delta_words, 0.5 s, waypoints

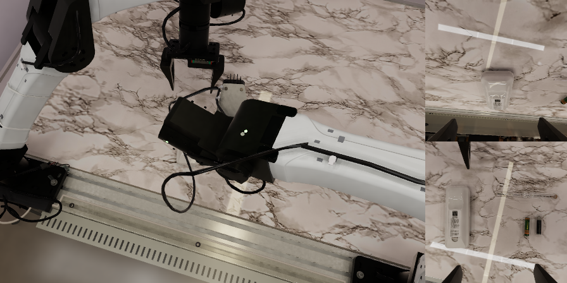R 46 560 246, 5 86 51, 100 -2 -5, 69. L -29 614 395, -5 90 -43, 100 2 -6, 79. Camera 701, 2 92 40, 100 -2 0

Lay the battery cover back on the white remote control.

R open 1 L up 18 near 3 tipnear 1 open 1
